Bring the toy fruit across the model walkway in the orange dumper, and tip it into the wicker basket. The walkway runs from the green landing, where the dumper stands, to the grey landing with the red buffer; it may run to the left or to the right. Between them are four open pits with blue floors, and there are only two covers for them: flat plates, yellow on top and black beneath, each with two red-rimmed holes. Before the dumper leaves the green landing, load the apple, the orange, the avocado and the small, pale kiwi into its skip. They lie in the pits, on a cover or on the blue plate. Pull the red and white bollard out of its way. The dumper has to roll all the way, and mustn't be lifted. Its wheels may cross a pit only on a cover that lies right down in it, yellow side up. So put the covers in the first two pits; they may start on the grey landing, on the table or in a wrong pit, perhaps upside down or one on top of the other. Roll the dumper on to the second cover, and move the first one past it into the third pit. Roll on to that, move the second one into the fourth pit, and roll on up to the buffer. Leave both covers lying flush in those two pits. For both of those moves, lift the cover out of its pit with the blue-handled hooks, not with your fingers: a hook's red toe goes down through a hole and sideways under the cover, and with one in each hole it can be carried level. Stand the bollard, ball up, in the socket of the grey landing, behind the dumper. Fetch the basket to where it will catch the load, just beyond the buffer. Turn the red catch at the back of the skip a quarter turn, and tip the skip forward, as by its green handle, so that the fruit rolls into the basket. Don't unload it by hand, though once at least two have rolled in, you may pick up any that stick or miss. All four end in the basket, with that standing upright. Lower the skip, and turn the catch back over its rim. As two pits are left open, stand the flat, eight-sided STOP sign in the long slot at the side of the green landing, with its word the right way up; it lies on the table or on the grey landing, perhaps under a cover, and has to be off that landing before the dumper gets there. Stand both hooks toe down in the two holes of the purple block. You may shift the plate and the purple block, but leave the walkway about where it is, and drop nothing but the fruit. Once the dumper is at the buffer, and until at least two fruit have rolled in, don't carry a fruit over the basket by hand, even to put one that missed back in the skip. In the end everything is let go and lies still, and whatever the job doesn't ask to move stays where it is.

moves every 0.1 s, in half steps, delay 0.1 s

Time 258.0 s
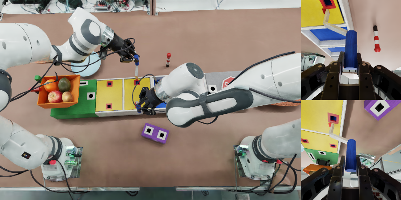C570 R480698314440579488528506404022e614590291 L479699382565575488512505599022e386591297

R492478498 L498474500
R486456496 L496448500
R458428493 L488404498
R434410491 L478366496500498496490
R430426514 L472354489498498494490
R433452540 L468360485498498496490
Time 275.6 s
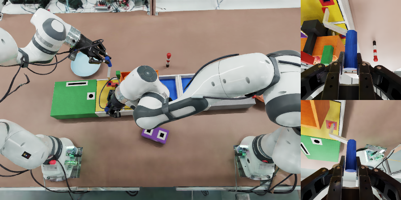C570 R443700311442581487527504404022e587606299 L441700380566574485515506599022e375587289

R468510501502496506490 L482522492502510502490
R470510501502496506490 L484516494504508502490
R470510501502496506490 L484510494504508500490
R470510501502496506490 L484506496504508500490
R470510501502496506490 L484504496504508500490
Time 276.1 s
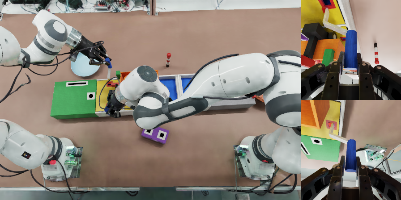C570 R443700311442581488526504404022e586606299 L441702379565574484516507598022e376588290

R470510501502496506490 L484504496504506500490
R472512501500496506490 L484504496504506500490
R476510503 L484504496504506500490
R482506504 L484504496504506500490
R488502504 L484504496504506500490
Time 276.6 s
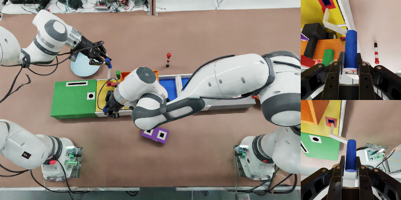C570 R440702311441579487528505404022e585608300 L441702379565574484516506598022e376588290

R492498502 L484504496502506500490
R494496500 L486504496
R496496500 L486504496
R496496500 L490502494
R496498500 L490500494
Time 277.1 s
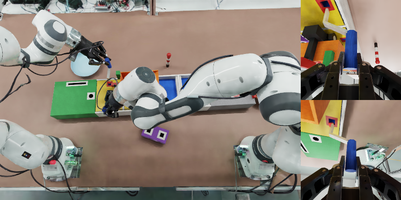C570 R440702311440579487528506404022e584608301 L440702380565574484518505598022e376588291

L490500494
L490500494
L490500494
L492500494
L494500494
L496500496
L498498496
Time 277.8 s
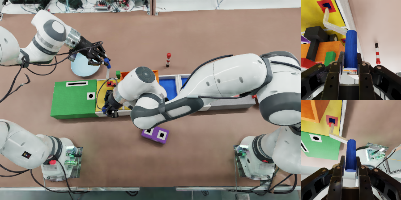C570 R439702311440579487528506404022e584608301 L439703379565574483519506598022e376588291

hold
hold
hold
hold
R502504502502500498490 L500504498
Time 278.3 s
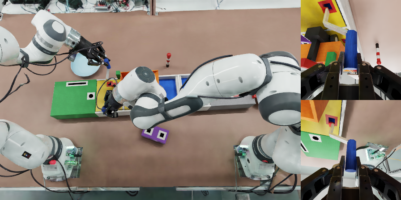C570 R439702311440579487528505404022e584609301 L439703379565574483519506598022e375588291

R504510504 L500510498500500496490
R504510504 L500510498
R504508502 L502508500
R502504502 L504504502
R502502502 L508502504
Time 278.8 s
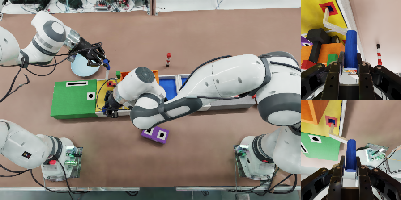C570 R439703311440579487528505404022e584609300 L438704378564574483520506598022e375588291

L508502504
R502502504 L508500504
R502502504 L508500504
L508500504
L508500504
L508500504
L506500504
L504500502
hold
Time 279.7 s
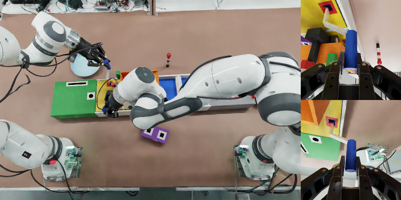C570 R439703312440579487528505404022e584609300 L439704378566573483519506598022e376588291

hold
hold
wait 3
R502506500 L502504502
R502510500 L502510502
R500516500 L500516502
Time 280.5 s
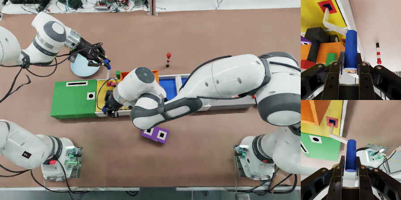C570 R439703312441579487529506404022e583609301 L439704378566573483519505598022e376588292

R500520500 L500520502
R500522500 L500524502
R500524500 L500526502
R500520498 L498524502
R500522500 L498526502
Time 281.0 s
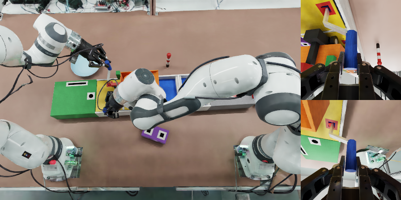C570 R439706312441580487529505404022e582610301 L440707378567573483519505598022e377589293

R500522500 L498528500
R500522500 L498528500
R500516500 L498522500
R502510500 L500516502
R502504500 L500508502
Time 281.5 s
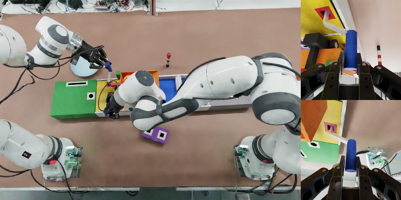C570 R439710312441580487528505404022e581612302 L439710378566573482520506598022e378589295

L500504504
L500504504
L500504504
L500504504
L500504504
R504504498 L500504504
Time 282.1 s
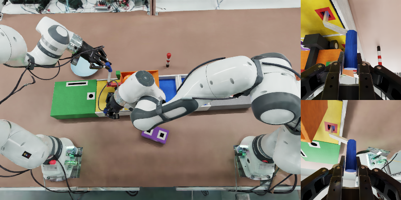C570 R439710312441579487528506404022e581612302 L439710378566573482520506598022e378589295

R504504498
R504502498
hold
L502502498
hold
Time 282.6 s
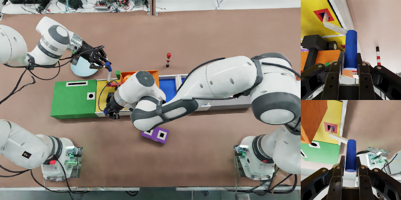C570 R439710312441579487528506404022e581612302 L439711379566573483519505598022e378589295

hold
R502500506 L500500492
R500500512 L500500486
R500500514 L500498486
R498496516 L500492484
R498492518 L498486484
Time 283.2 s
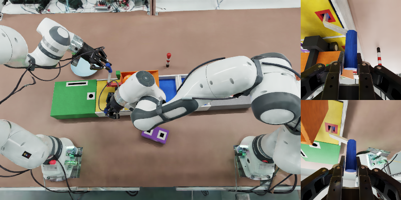C570 R439710313441579488528506404022e581612302 L439712377565574483519506598022e378589295

R498486516 L498476486
R496478514 L498468488
R496478510 L498468488
R496480506 L498470488
R498484504 L498474486
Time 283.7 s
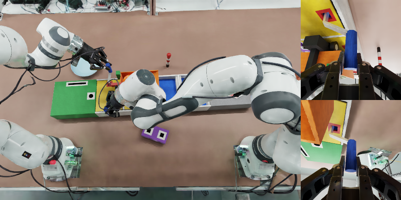C570 R439709314440579488528507404022e582612302 L439711378566573483519505598022e378589294

R500486504 L498478484
R500486502 L496482486
R500486502 L496486488
R500486502 L496492492
R500486502 L496496494
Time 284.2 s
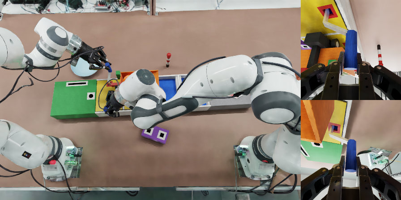C570 R439709314440579488528507404022e582612302 L439709376567573484519504598022e377588293

R500486502 L498496494
R500488502 L498496496
R502490502 L498496496
R502492502 L498496496
R504496500 L498496496
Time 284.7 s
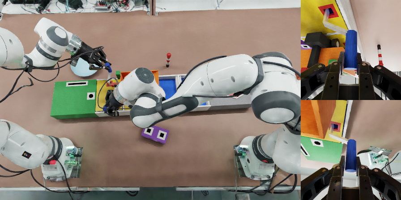C570 R439708315440579488528506404022e582612302 L439709376567573484519504598022e376588292

R504496500 L498496496
R504496500 L498496496
R504496500 L498496496
R504496500 L498498496
R502496500 L498498496
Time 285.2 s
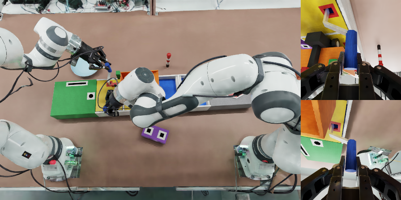C570 R439708314440579487528506404022e582612303 L439708376566573484519505598022e376588292

R502498500 L498500496
hold
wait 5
R508492504500500506490 L506494496498500506490
R514486508500500512490 L512490494498500512490
R520482508500500518490 L516484494498498518490
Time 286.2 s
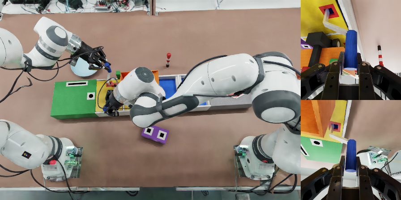C570 R439707314440579486529506405022e583611304 L439708376564575483519506598022e376588291

R528482511500500520490 L522482496498498520490
R524488511502502516490 L518488496498500514490
R518492508502504512490 L512496498498500506490
R512496510502504506490 L508502500
R508496510502506504490 L506506500
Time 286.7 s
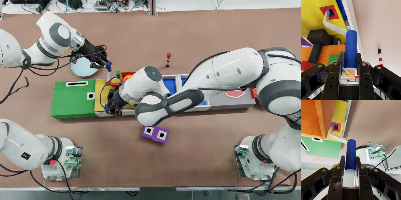C570 R441705314435574485530507405022e586611307 L441705375558580484518507598022e376587288

R508496512502506504490 L506506500
R508496512502506504490 L506506500
R508496512502506504490 L506506500
R508496512502506504490 L506506500
R508496512502506504490 L506506500
R508496510 L506506500
R506496510 L506506500
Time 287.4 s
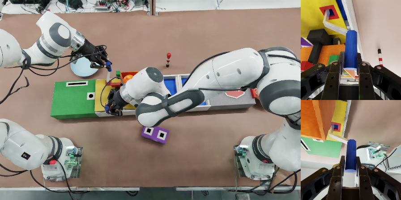C570 R442705314433573486529507404022e586610307 L441705375558580484518507598022e376587288

R504496510 L504506500
R500498510 L504506500
R500498512 L502506502
R498498512 L502504502
R498498512 L502502502
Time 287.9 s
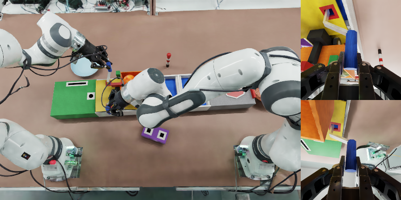C570 R442705314433573486528507404022e587609306 L442706375558580483518508598022e376587288

R498498512
R498498512
R498498512
R484496512 L488498502
R472494511 L474498499
R458494509 L462496497
R446492505 L454494493
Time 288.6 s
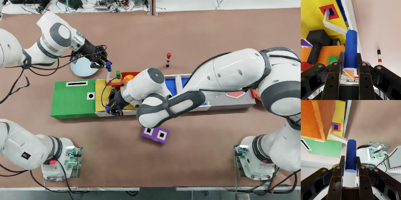C570 R441704315433573487528509404022e586610306 L440706376558580484516508598022e376587289

R438494503 L448492489
R432496502 L444490485
R432496504 L444482483502506498490
R432496504 L444474483504506498490
R442474505496500496490 L454440483506506494490
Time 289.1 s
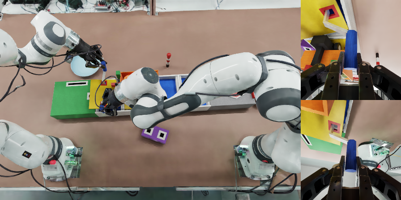C570 R435699314432573488528511405022e583610303 L433706377557580483515511598022e374587288

R452452505496500492490 L464410481506506492490
R460432503496502490490 L472386481506506490490
R470418503498502488490 L476372483506504490490
R478410504500502486490 L478370486506502490490
R486408504500502486490 L478372488504502490490
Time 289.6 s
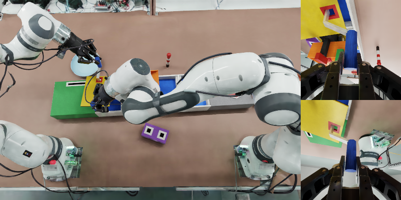C570 R429685314434574486530508405022e583610300 L430690376561577482517509598022e369586281

R488410504500504486490 L476376487504502492490
R488414506500504484490 L476380489504502492490
R496420508502504484490 L484382494504502492490
R502424508502504484490 L492384494504500492490
R528444511502504488490 L518402496504500496490
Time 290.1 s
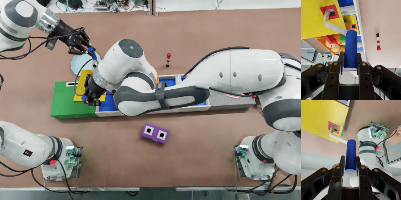C570 R428664313437577485531507405022e585606296 L429670375565574482518508598022e366585274

R554462513502506490490 L542420499
R560486513500506490490 L548444499
R582508512498506488490 L566464497
R600522514498504488490 L576476500504500500490
R598528516500502490490 L572486502
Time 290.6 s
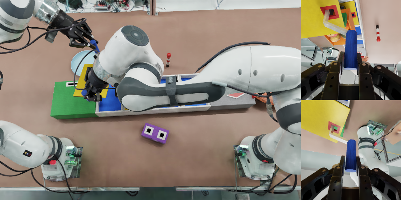C570 R436655314438577486529506405022e592600293 L438661375565574483518507598022e366585272

R606528516502502492490 L582490506502496496490
R610526518504502494490 L588490510500494496490
R598522516504502494490 L582490510500494494490
R602520518504502496490 L588490512500496496490
R598518516504502496490 L586490510500496494490
